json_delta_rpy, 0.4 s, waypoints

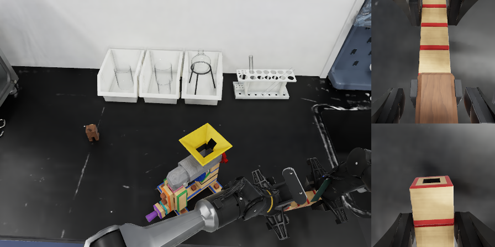R 331 -299 89, 13 14 -98, -94 -29 -16, 31. L 295 -197 112, 30 -56 -78, -94 -29 -16, 52. Camera -1 24 766, 65 3 -76, 5 -100 0

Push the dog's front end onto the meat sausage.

{"right": {"position": {"x": 1.8, "y": -3.2, "z": 1.8}, "rotation": {"roll": -0.8, "pitch": -0.5, "yaw": -0.1}, "grip": 0.00}, "left": {"position": {"x": -2.4, "y": 3.4, "z": 4.7}, "rotation": {"roll": 0.0, "pitch": -0.5, "yaw": 0.0}, "grip": 0.57}}
